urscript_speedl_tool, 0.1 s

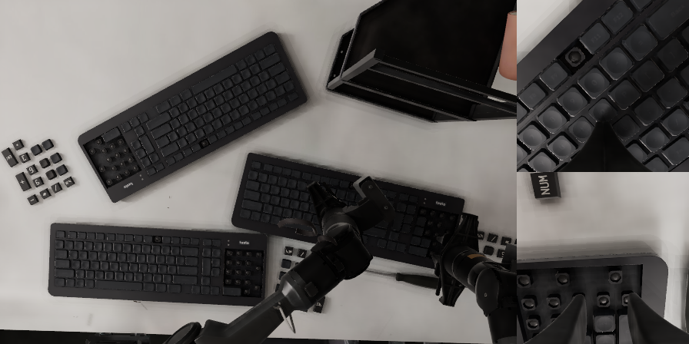R 333 834 -230, -1 100 -1, -21 -1 -98, 30. L 135 847 -159, 11 99 8, 58 0 -82, 0. Camera 872, -2 99 -10, 100 2 0

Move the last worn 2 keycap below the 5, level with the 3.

speedl(in_tool([-0.036, 0.009, 0.043, -0.06, 0.00, 0.01]), a=5) # right
rq_move(176) # right
speedl(in_tool([0.000, 0.000, 0.000, -0.01, 0.02, 0.00]), a=5) # left
rq_move(255) # left
